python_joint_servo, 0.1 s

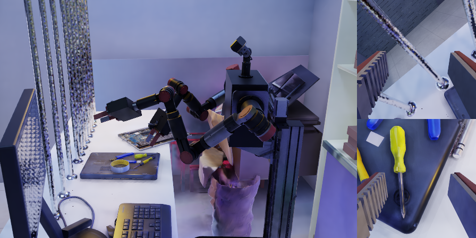R joints 159 -126 -112 -63 -1 101 17, 495 101 87, 52 27 -81, 45 -89 0, 46. L joints -134 -109 107 -113 19 92 30, 679 283 269, 93 -9 -36, -29 -79 -54, 46. Torso joints 661. Base. Head -14 49. Camera 308 1745 803, 3 -94 -34, -100 -3 0
right.servo_j([2.771, -2.206, -1.958, -1.093, -0.018, 1.758, 0.291])
right.gripper.move(0.046)
left.servo_j([-2.338, -1.904, 1.865, -1.974, 0.330, 1.608, 0.522])
left.gripper.move(0.046)
torso.move(0.661)
base.move(0.000, 0.000, 0.000)
head.move(-0.248, 0.850)

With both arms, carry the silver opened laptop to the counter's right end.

base.move(-0.009, -0.002, -0.014)
head.move(-0.247, 0.849)
